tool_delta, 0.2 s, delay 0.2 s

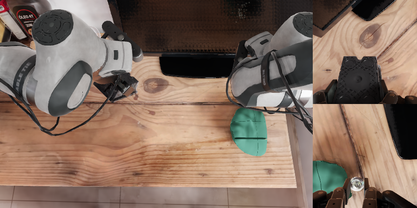R 288 769 292, 1 100 0, 29 0 96, 24. L -109 705 301, 17 97 15, 70 -2 -71, 68. Camera 884, 0 95 31, 100 0 0

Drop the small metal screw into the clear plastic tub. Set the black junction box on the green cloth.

R466522500500501483476 L535544529495511515460
